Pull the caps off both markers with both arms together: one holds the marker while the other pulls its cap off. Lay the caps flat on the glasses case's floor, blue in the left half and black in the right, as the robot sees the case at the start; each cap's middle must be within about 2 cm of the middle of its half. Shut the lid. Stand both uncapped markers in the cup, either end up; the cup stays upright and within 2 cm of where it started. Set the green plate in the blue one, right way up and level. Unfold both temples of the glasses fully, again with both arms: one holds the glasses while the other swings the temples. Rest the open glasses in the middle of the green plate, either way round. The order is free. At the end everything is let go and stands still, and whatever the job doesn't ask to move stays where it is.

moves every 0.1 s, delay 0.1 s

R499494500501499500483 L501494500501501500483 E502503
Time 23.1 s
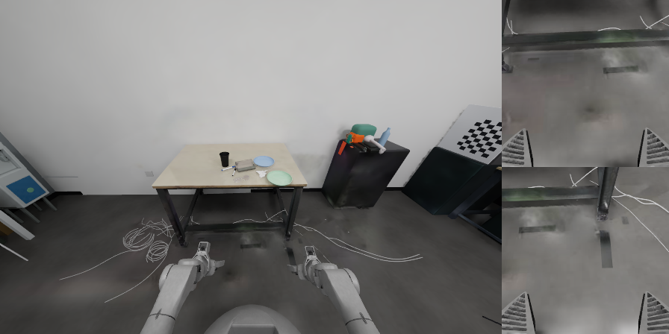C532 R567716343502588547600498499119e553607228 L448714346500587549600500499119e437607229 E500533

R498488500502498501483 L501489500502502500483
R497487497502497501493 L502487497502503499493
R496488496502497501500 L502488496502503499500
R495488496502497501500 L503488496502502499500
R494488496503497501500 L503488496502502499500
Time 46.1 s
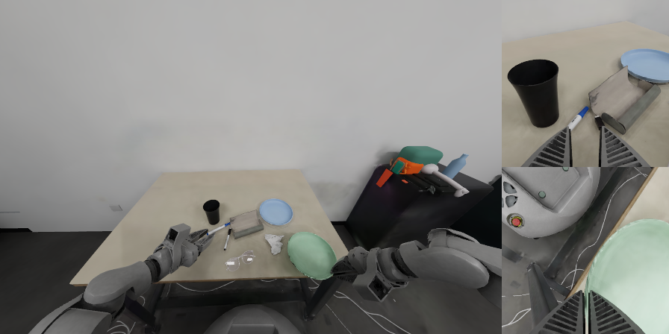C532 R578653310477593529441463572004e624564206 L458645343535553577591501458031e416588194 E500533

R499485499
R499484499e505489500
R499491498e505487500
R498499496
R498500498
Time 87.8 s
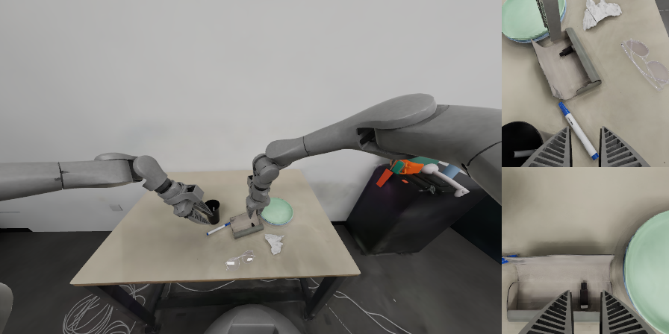C533 R505650370492597521593500536030e578531318 L456641355547587515495519402031e382521277 E500533

L522520496495487486500e504505511
L516523502495481485500e505506512
L503522513496477487500e505506512
L488523520497475490500e505506511
L476523521498476494500e505505510
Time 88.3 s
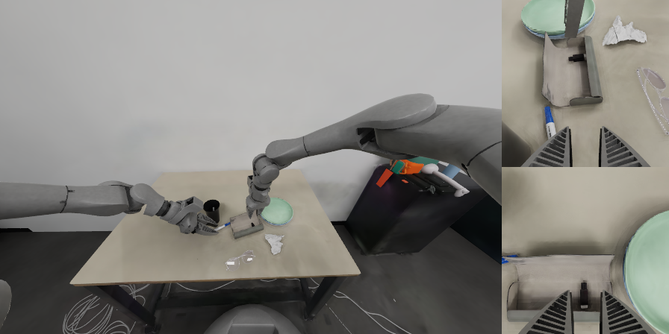C533 R505650370492597521593500536030e578531318 L461654353560576524531505405031e384525281 E500533

L472519519499481497500e504503507
L480509515500488499500e503502505
L492502509501495500500e501500502
L499497506
L501496504
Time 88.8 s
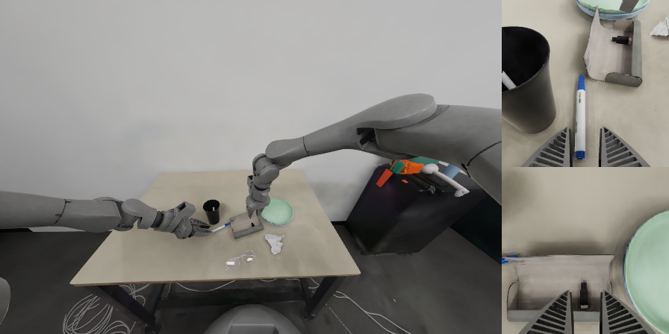C533 R505650370492597521593500536030e578531318 L451662358556575535553501415031e385526283 E500533

L501497504
L501497504
L501497503
L501498502
L501499502
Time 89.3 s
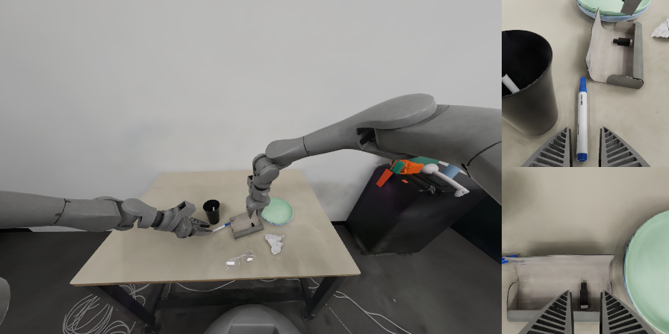C533 R505650370492597521593500536030e578531318 L451662359556575536553501415031e385526283 E500533

hold
hold
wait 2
L496504499
L492508498
L494512497500501500495
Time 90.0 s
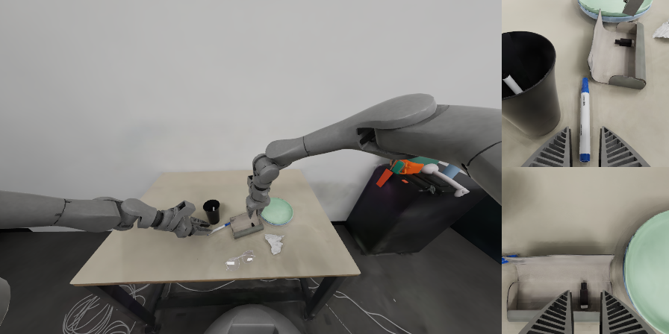C533 R505650370492597521593500536030e578531318 L450662360556574537553502415031e386527284 E500533

L498514497499501499495
L500513497499501499493e508505513
L501511496e507503511
L501506499
L501505500
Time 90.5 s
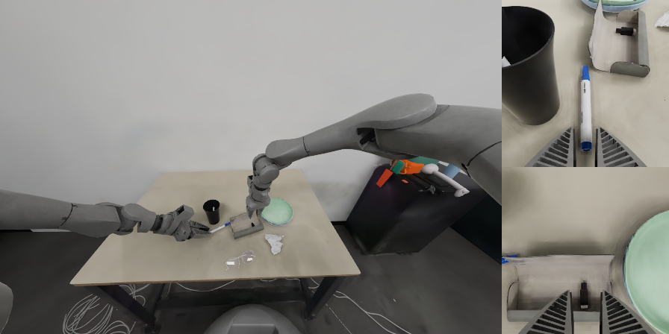C533 R505650370492597521593500536030e578531318 L449667359557574536552501415022e388529288 E500533

L500504499
L500503500
hold
hold
L501500500500500500478
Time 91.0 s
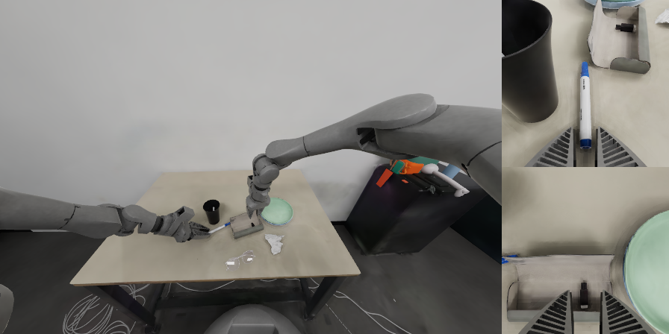C533 R505650370492597521593500536030e578531318 L449669359557574536552501415022e389530289 E500533

L501499500500500500478
L501499500500500500490
L500500500500500500490
L499500500500500500490
L497495499
L495489498
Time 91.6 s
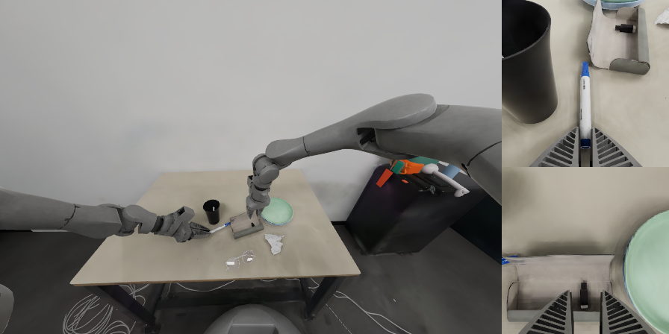C533 R505650370492597521593500536030e578531318 L449668359557574536552501415011e388530288 E500533

L494487495
L495488496
L496487498
L497486498
L497485499
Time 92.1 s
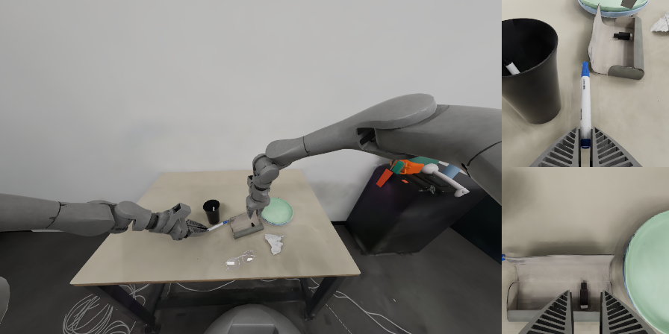C533 R505650370492597521593500536030e578531318 L447662358557574536552501415011e385526283 E500533

L498487499
L498487499
L498486498
L498485498
L498486499
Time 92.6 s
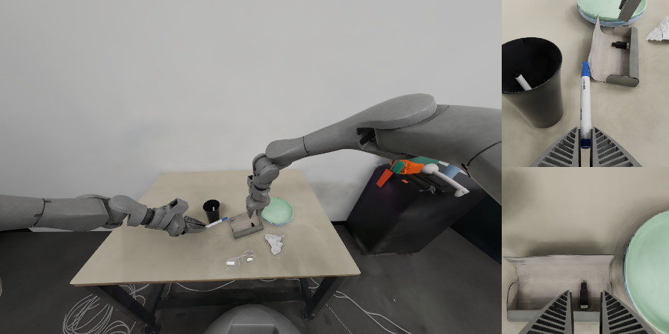C533 R505650370492597521593500536030e578531318 L446655357557574536552501415011e383523277 E500533

L499492500
L499498500
L499501497
L499502497
L500502497
L500502497
L500502497
L500501498
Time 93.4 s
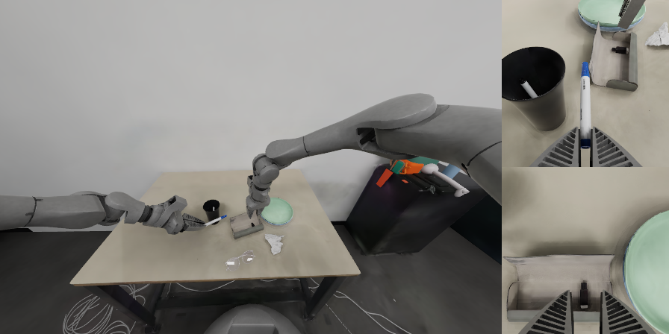C533 R505650370492597521593500536030e578531318 L446652357557574536552502415011e381522274 E500533

hold
hold
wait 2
L500499501500503501490e502499504
L502498503499510502490e506497517
L509498503498519503490e513497532
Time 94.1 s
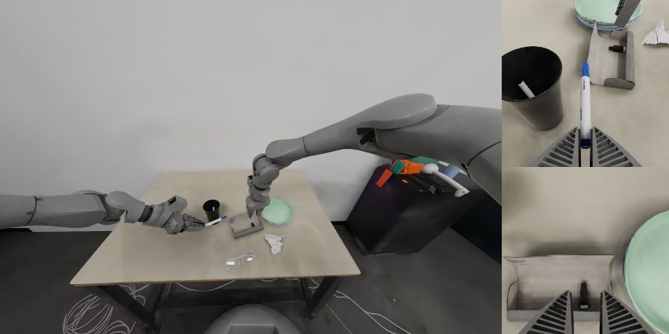C533 R505650370492597521593500536030e578531318 L446652357558574534549502413011e382522276 E500533

L520500497497526502490e520501541
L529503489496528501490e523507543
L531506485496525500490e522511537
L524506487496516500490e516511524
L511506492498507500490e507506511
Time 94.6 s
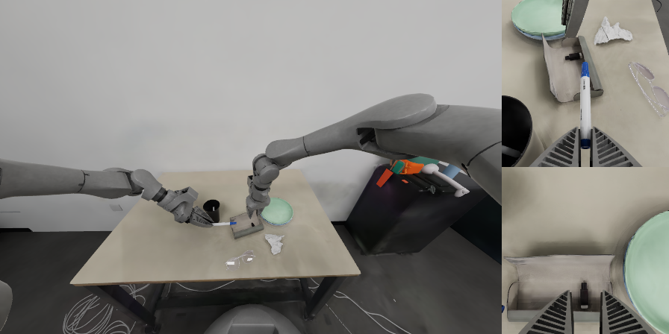C533 R505650370492597521593500536030e578531318 L457650356564577505510498401011e391523292 E500533

L503504497
L502501499
L502500499
hold
hold
L512498502501506499490e507503509
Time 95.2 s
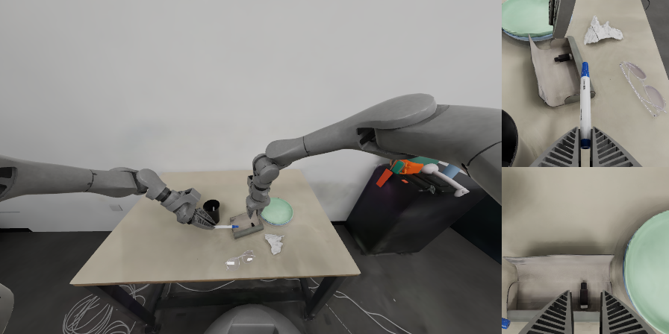C533 R505650370492597521593500536030e578531318 L459651355564577502507497400011e393525295 E500533

L536496502502519498490e523511527
L558495497503529497490e537520538
L553501489502525497490e534520531
L527505489500512498490e518513515
L507503495499503500490
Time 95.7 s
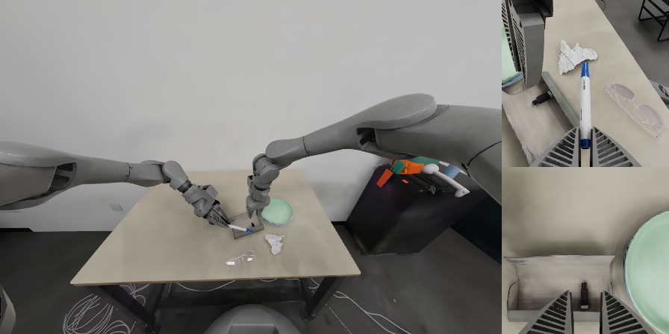C533 R505650370492597521593500536030e578531318 L477648354565575484475502403011e403530305 E500533

hold
hold
hold
hold
R500499502501499500500e499498500
R498497506504494500500e500492500
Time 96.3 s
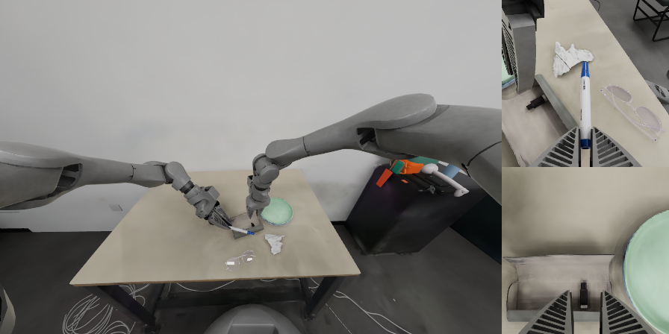C533 R505650370492597521593500536030e578530318 L478649353565574483473501404011e405531306 E500533

R494493511508488501500e502484499
R490489512510483503500e504476498
R488485507510478503500e506469497
R487483498509474503500e506465495
R489483485507470503500e507462492
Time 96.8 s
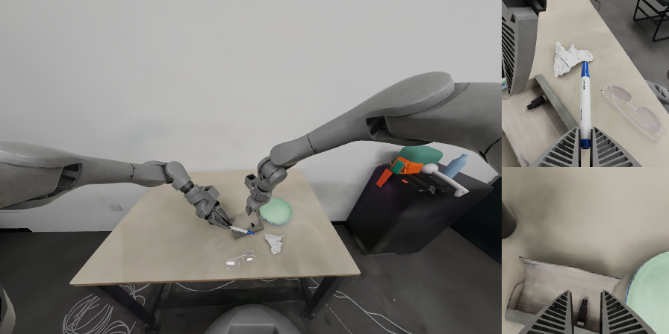C533 R501647373481593530580497560030e580521317 L478649353564575483473501404011e405531306 E500533

R494485470504469502500e508461490
R499487459501470501500e507463489
R505489452498473500500e506466488
R510492452497477499500e505471489
R511493460497482499500e504478490
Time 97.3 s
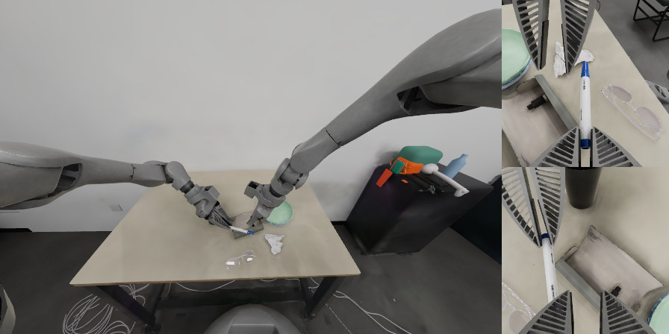C533 R501643354465592517539498592030e584504313 L478649353564575483473501404011e405531306 E500533

R508495475498489499500e503486494
R503497491499496500500e501494497
R501500498
hold
hold
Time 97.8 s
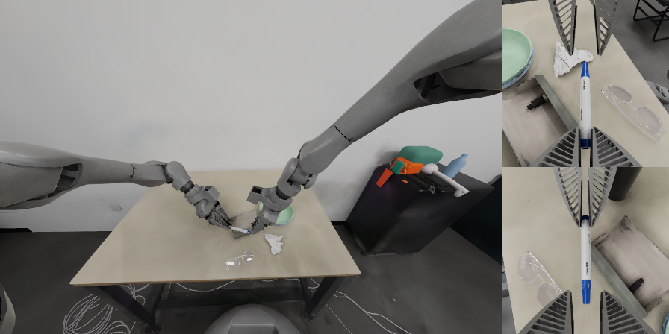C533 R504641345464593510527500596030e585499310 L478649353564575483473501404011e405531306 E500533

hold
R499504500
R497508501
R496512501
R495513500
R495512499
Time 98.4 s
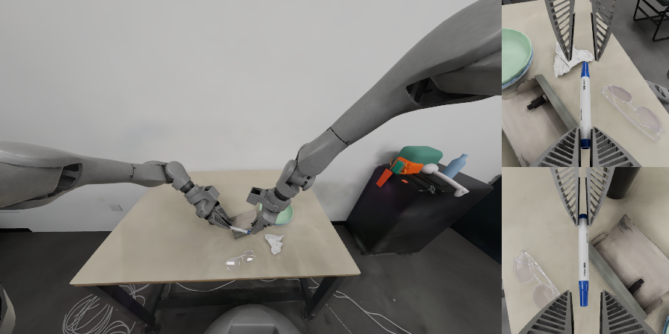C533 R503644346464593510527500596030e584501311 L478649353564575483473501404011e405531306 E500533

R495512499
R496511499
R497509498
R497507498
R498506498
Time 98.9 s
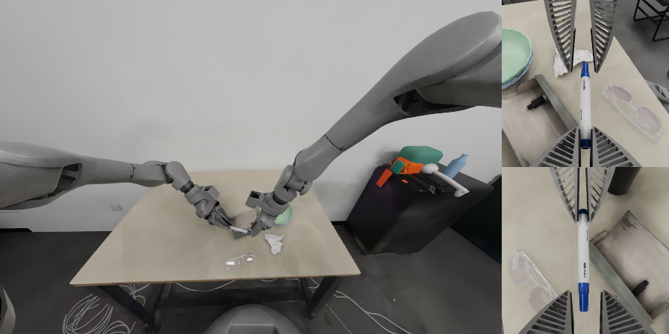C533 R502648346464593510527500596030e582504313 L478649353564575483473501404011e405531306 E500533

R498504499
R499502499
R499502499500499501469
R499502498500499501469
R500502498500500500488
